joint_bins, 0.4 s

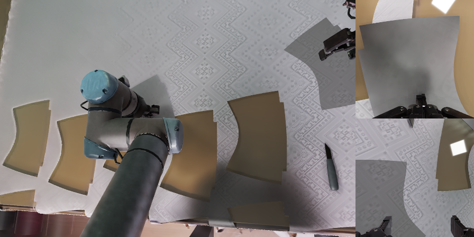R joints 90 -59 83 -110 -66 -10, 660 -89 127, -7 40 -91, -15 90 41, 87. L joints 89 -68 115 -137 -93 0, 532 443 17, 1 -5 -100, 0 100 -5, 0. Camera 359 172 806, 20 21 -96, 4 -98 -21

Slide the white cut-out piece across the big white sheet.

128 128 128 128 128 128 254 132 129 127 129 128 132 0
